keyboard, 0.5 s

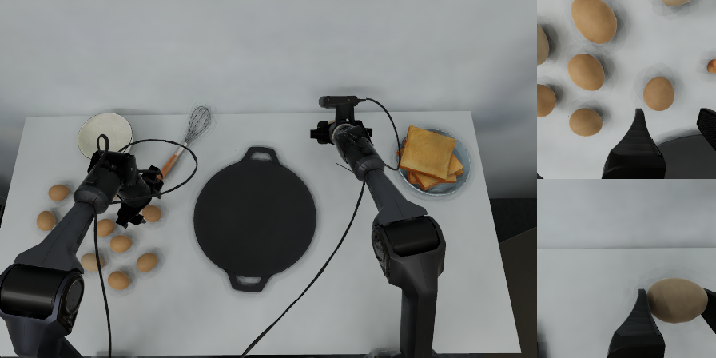R 159 937 500, 0 82 57, 100 -1 1, 55. L -289 912 289, 1 100 -3, 43 2 90, 59. Camera 985, -1 93 36, 100 1 0

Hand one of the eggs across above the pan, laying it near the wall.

R> a1 s1 x5
